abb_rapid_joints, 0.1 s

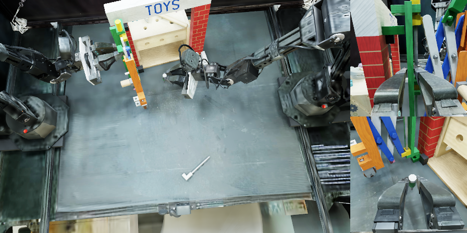R joints -9 17 42 13 -39 -7, 108 19 77, 28 89 -37, 95 -30 0, 12. L joints 42 1 73 31 -88 -8, 140 146 201, 17 -96 20, -98 -18 1, 9. Camera -290 14 818, 32 -2 -95, -8 -100 -1
T_ROB_R: MoveAbsJ [-9.5,17.2,41.7,13.1,-38.6,-7.1], vmax, fine, tool0;
T_ROB_R: g_MoveTo 11.8;
T_ROB_L: MoveAbsJ [41.9,0.9,73.0,30.8,-87.8,-8.3], vmax, fine, tool0;
T_ROB_L: g_MoveTo 8.9;

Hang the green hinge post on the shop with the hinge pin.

T_ROB_R: g_MoveTo 0.0;
T_ROB_L: MoveAbsJ [42.1,1.9,73.1,31.0,-88.8,-7.8], vmax, fine, tool0;
T_ROB_L: g_MoveTo 0.0;
